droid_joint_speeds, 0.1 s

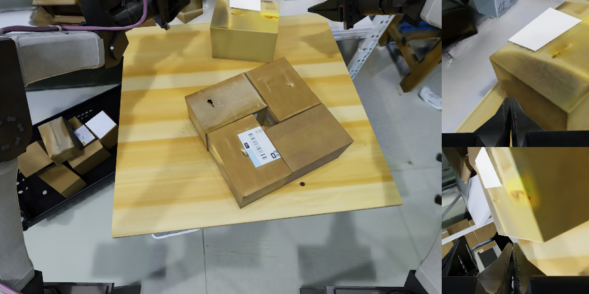R joints -2 132 114 -21 -34 67, 597 -206 154, 66 54 -52, -41 -31 -86, 0. L joints -11 134 96 37 37 7, 613 87 162, 66 -75 -1, -74 -66 -11, 0. Camera 57 -1 548, 44 1 -90, 1 -100 0

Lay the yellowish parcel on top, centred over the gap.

[0.07, 0.09, -0.06, 0.39, 0.11, 0.18, 1.00, -0.04, 0.32, 0.24, 0.31, -0.07, -0.13, 1.00]
